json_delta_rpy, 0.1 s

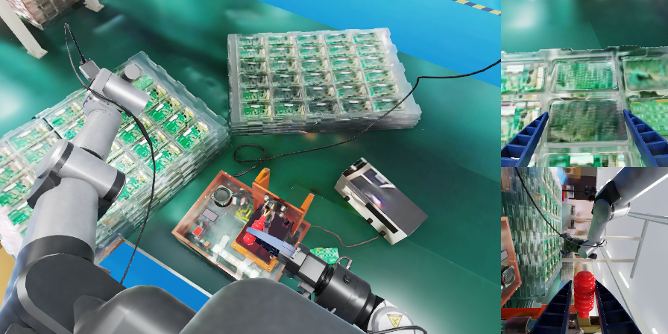R 261 98 306, 5 100 1, -6 -1 100, 28. L 429 727 161, 17 69 -70, 97 -24 0, 99. Camera 109 18 917, 41 23 -88, 50 -87 0

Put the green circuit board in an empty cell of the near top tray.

{"right": {"grip": 0.00}, "left": {"rotation": {"roll": 0.2, "pitch": -0.1, "yaw": 0.0}, "grip": 0.94}}
